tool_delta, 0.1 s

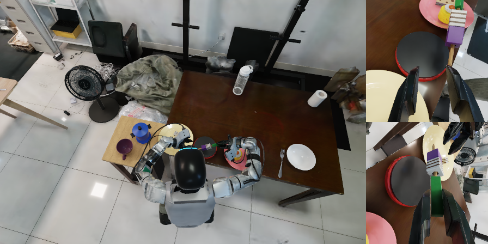R 194 1009 424, -83 53 16, -37 -74 56, 15. L 49 1044 443, 89 44 11, 19 -15 -97, 34. Camera 1163, 0 87 49, 100 0 0

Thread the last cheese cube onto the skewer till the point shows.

R499500498501499500485 L470452468533491484499
